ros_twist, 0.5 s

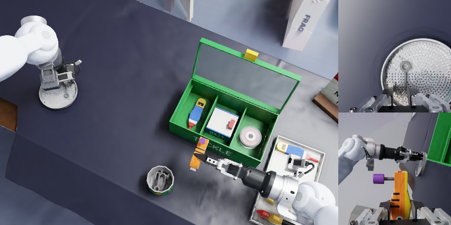R 429 13 135, 3 100 -5, 25 -6 -97, 30. L 523 475 18, 11 8 -99, -56 83 0, 20. Camera 170 -13 1026, 35 15 -92, 38 -92 0

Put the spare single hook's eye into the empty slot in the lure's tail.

right_twist: {linear: {x: 0.000, y: 0.000, z: 0.000}, angular: {x: 0.00, y: 0.00, z: 0.00}}
right_gripper: {position: 0.018}
left_twist: {linear: {x: -0.001, y: -0.007, z: 0.063}, angular: {x: 0.00, y: 0.00, z: 0.00}}
left_gripper: {position: 0.009}
